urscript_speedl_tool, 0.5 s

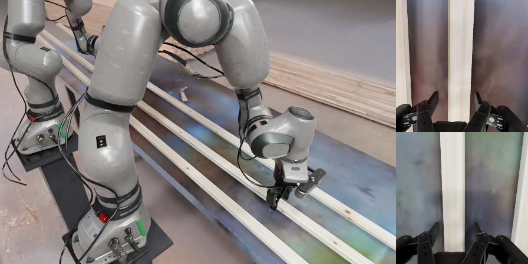R 269 736 619, 0 100 0, -75 0 -66, 66. L -438 737 1429, 0 100 1, 75 0 66, 67. Camera 756, 0 59 81, 100 0 0

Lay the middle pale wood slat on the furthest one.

speedl(in_tool([0.000, -0.001, 0.000, 0.00, 0.00, 0.00]), a=5) # right
rq_move(67) # right
speedl(in_tool([-0.001, 0.000, -0.001, 0.00, 0.00, 0.00]), a=5) # left
rq_move(67) # left
